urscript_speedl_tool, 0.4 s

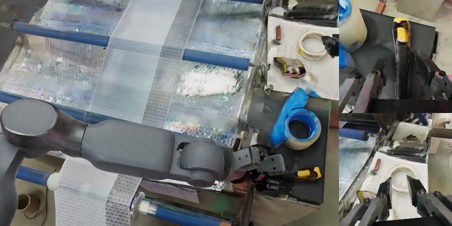R 342 692 520, -8 62 78, 99 0 11, 28. L 203 817 178, 74 67 4, 5 0 -100, 43. Camera 822, -12 90 42, 99 13 0

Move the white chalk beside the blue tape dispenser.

speedl(in_tool([-0.001, 0.005, -0.011, 0.02, 0.01, -0.01]), a=5) # right
rq_move(173) # right
speedl(in_tool([-0.001, 0.001, 0.000, 0.00, 0.00, 0.00]), a=5) # left
rq_move(127) # left
